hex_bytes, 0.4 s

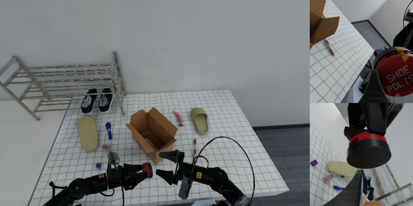R 28 598 218, -97 -1 25, 12 -89 45, 83. L -46 610 194, 92 23 32, 39 -67 -63, 56. Camera 926, 1 74 67, 100 -1 0

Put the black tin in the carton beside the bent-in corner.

87279A7EE8798A67C22747FC7FF803800800800D86
